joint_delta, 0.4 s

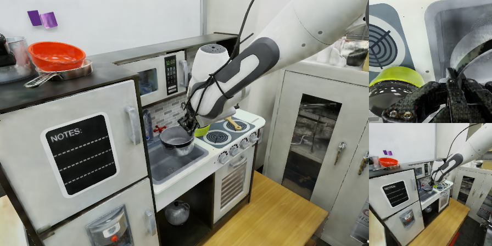R joints -5 41 3 -94 -8 154 10, 775 -31 75, 35 -4 -94, 12 99 0, 7. Camera 219 452 518, 68 -55 -48, -65 -76 -4

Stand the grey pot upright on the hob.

R433451519423519513435494
